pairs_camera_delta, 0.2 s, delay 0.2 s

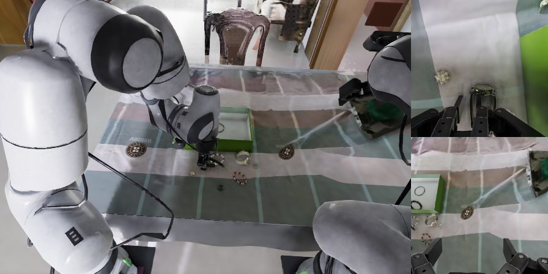R 403 -90 676, -1 27 96, 100 5 0, 88. L -6 107 985, -3 69 72, 21 -70 68, 23. Camera 800, 2 -70 -72

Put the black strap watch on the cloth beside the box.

L: position x=+4 y=+0 z=+2 rotation rx=-0.3 ry=+0.7 rz=+0.4 grip=+1
